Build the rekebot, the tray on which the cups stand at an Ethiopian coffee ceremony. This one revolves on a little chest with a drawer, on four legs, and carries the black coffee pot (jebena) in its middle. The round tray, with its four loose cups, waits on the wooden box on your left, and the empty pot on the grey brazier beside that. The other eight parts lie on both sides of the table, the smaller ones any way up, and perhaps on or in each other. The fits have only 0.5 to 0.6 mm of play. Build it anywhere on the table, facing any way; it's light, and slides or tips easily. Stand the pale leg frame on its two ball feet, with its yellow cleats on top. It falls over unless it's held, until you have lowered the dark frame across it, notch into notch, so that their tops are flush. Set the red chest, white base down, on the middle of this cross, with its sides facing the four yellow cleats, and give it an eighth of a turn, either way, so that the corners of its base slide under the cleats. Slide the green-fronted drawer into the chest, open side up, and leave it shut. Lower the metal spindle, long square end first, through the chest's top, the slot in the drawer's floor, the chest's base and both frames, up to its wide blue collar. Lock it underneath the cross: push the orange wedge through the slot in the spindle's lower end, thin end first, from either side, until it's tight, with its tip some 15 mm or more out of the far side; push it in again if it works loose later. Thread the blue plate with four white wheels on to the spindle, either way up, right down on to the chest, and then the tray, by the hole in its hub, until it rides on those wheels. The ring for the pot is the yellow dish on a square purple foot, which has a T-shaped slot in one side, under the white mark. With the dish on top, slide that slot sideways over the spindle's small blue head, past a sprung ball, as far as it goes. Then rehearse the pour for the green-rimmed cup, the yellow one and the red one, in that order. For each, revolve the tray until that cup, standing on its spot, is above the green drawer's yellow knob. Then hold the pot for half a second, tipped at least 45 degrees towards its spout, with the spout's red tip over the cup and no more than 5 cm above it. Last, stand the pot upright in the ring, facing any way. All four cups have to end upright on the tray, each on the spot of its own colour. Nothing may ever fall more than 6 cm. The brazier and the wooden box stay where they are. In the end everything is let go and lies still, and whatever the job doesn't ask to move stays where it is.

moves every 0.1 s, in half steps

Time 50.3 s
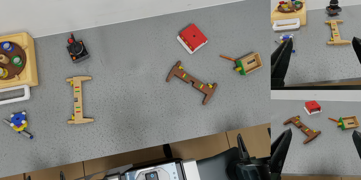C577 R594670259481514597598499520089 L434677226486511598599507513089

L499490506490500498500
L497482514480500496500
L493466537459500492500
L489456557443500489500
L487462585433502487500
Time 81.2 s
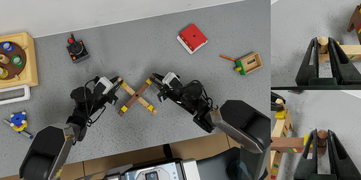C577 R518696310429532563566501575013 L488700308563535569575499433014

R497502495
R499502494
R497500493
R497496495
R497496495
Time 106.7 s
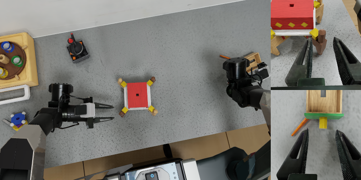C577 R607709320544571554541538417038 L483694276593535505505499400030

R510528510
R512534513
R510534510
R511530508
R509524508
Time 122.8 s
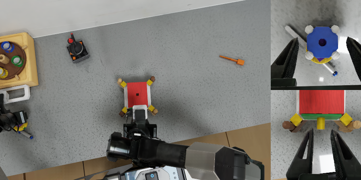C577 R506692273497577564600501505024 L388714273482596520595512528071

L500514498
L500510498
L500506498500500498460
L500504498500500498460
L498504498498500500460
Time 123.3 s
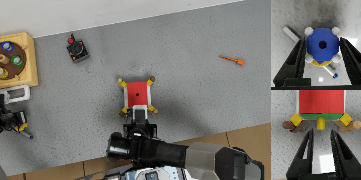C577 R506692273497577564600501505024 L388715273483596520595511528049

L500504498498500500460
L500502498500500500460
L500502498500500500460
hold
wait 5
L500488502
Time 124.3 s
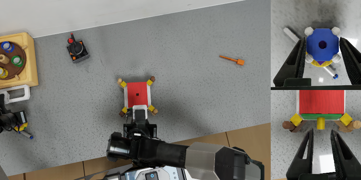C577 R506692273497577564600501505024 L388715273482596520595512528049

L500474502
L507456505502494502490
L512444513503488505490
L530448524506472511490
L549462530507458516490
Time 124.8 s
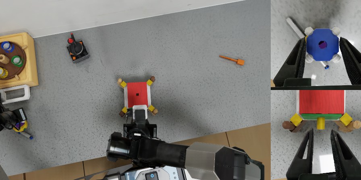C577 R506692273497577564600501505024 L391708273476596515588515544049

L567478532511452516490
L571484530517450520490
L574502529522452521490
L577520525526454522490
L578534519535456521490
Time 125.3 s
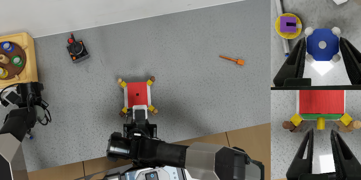C577 R506692273497577564600501505024 L406708279452586515553515583049

L578542516541460520490
L566544507534472515490
L552542504527480509490
L530530504515490505490
L514522503
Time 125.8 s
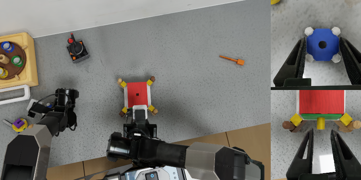C577 R506692273497577564600501505024 L418718280440577521533500594049

L505508505
L503500505
L503496507
L503496507
L503496507
L503496505
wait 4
L500504502502500502490
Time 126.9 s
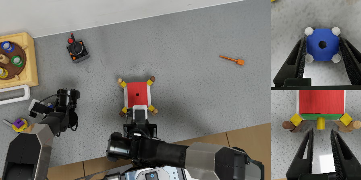C577 R506692273497577564600501505024 L418718281439576522533499594049

L500508502
L500514498499500504490
L501518496
L501516496497500504490
L501512496
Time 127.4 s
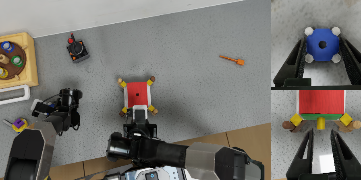C577 R506692273497577564600501505024 L418721281437574523533499594049

L501510496
L501508496
L499506496
L499504496
L501504496
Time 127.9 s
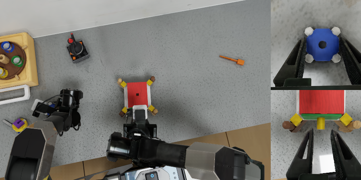C577 R506692273497577564600501505024 L418721281437574523533499594049

L501504496
L501504496
L501504496
L499504496
L500502498
L500502498
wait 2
L500502500500500500515
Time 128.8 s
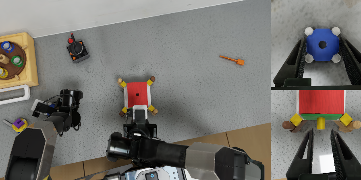C577 R506692273497577564600501505024 L418721281436573523533499594049

L500502500500500500515
L500502498500500500513
L498496500
L500496502
L500496502
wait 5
R513500509492494500500 L506486499
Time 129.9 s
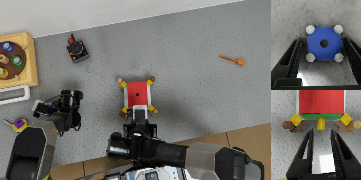C577 R506692273496577563600500506024 L418722280437574522533500594062

R527500518484490501500 L513474498502500498500
R557484532471478504507 L521456496498504500500
R577470542460468508507 L528444493496508501500
R593444543465462522510 L514452491479522502500
R596430539471456531507 L496464489463536503500
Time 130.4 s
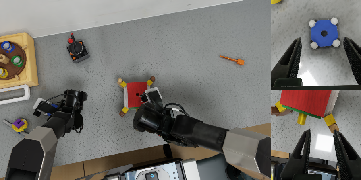C577 R518689277476592532592512537034 L423713278438576521544511589062

R590424528486452538509 L478476489453546503495
R580422526499454545506 L467482489450550504495
R560428526511456547508 L466484487450552504493
R546436536521458547506 L468484486449552502495
R535442540532460545508 L468482486451554499494
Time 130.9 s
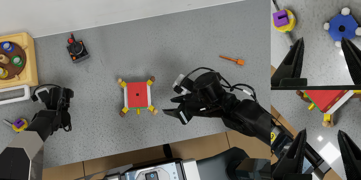C577 R529673280432573511553538576046 L417710275444582512578546543054

R535448542536466544505 L468482486454554497500
R538448536543468541507 L469480484456556497495
R542450533548470538505 L471482482456558495500
R546450525550476534507 L471482480458558494494
R547454521551480530505 L471482480458560494500
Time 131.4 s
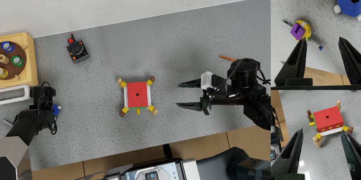C577 R537660286409540507514515598056 L410706270452588504585547475046

R538466514537486521500 L471488480461562492494
R529478510524494513500 L473494482463562491500
R515490505511498506500 L473502480465562491494
R507498504 L473506480467564489500
L476508479467564489494
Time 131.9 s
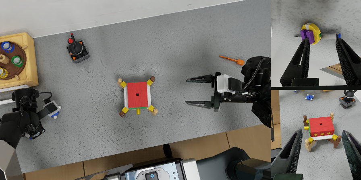C577 R541656288405531507508501600057 L405706266461592500553523418037

L476508477469564490500
L478510477472566488495
L476510475472566486500
L476508475474568487494
L478508477478568487500
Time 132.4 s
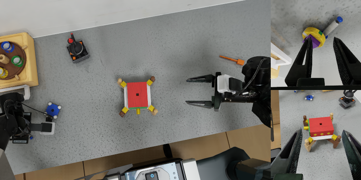C577 R541656288405531508508501600057 L400708262471596498493495400029

L480508478480566488494
L482506478482564488500
L485504485488546489500
L488502487493528493500
L493502493496512497500
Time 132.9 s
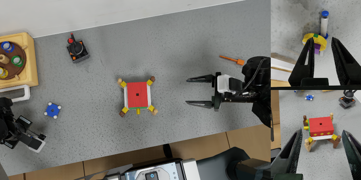C577 R541656288405531508508501600057 L397709258478598497451487414025

L496502497
hold
hold
L497508495501500496500
L495518493502498492500
L492530488502496490500
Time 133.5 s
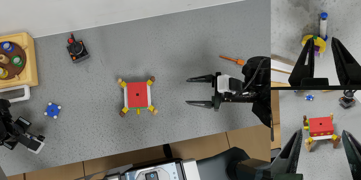C577 R541656288405531508508501600057 L397711258481598499451489414025

L492536490502496490500
L492534490500496490500
L493528493499496494500
L495524495
L497522495
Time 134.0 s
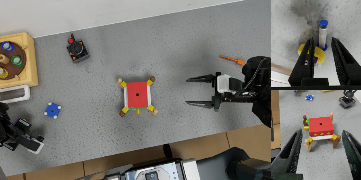C577 R541656288405531508508501600057 L395717257486599499452493412025

L497520495501500496500
L499516496
L497514495
L498516498
L498512498
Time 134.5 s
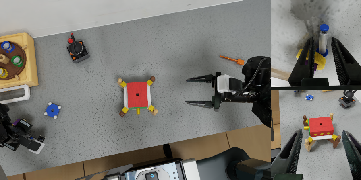C577 R541656288405531508508501600057 L395721257487599500452494412025

L499508496
L498506498
L498504498500500500475
L500504498498500500475
L501502496498500500487
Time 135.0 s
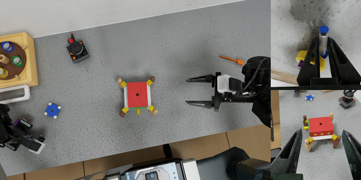C577 R541656288405531508508501600057 L395721257487599500452494412012

L500502498500500500489
L498502500500500500489
L500502498498500500489
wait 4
L497500495
L494496491502500500490
L489484484
L486472477
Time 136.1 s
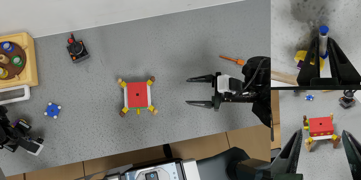C577 R541656288405531508508501600057 L394721255488599499452493413012

L500450490501494504490
L513432507506490511490
L540422534514484521490
L562420545519478526490
L584420547528478526490
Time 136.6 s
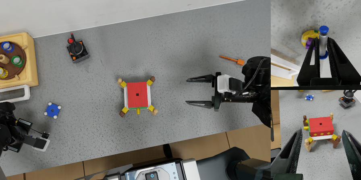C577 R541656288405531508508501600057 L401707258475597502469494405011

L591420545534476525490
L595420535541476520490
L596420529546478517490
L595418533555476511490
L596422539560474506490
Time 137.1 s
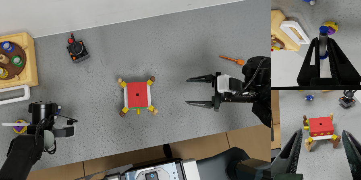C577 R541656288405531508508501600057 L422690266455585527496528404011

L596434550564472498490
L601442559565474492490
L603446555566476487490
L608446550567476481490
L611446534566478474490
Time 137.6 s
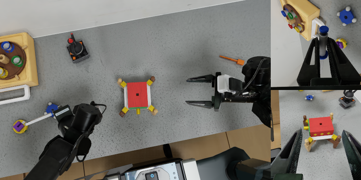C577 R541656288405531508508501600057 L445677278450565557526574438011

L615444527565482468490
L613448524563486461490
L611452526559486459490
L603462535556486452490
L602470543555490448490
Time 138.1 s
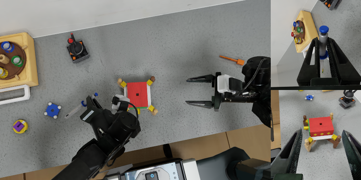C577 R541656288405531508508501600057 L470667286458545579561578487011

L593472543552490445490
L590472538550488443490
L588472532549488440490
L587472525547490440490
L580474516543492439490
